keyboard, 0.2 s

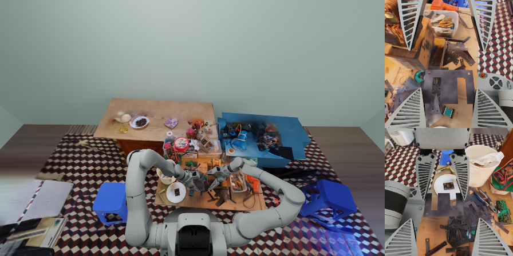R 146 1189 458, -57 82 -6, -10 0 100, 119. L 62 1228 444, 48 87 5, 11 0 -99, 98. Camera 1460, 1 76 65, 100 -2 0

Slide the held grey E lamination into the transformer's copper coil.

R> a5 f2 s1 L> d5 r9 x3
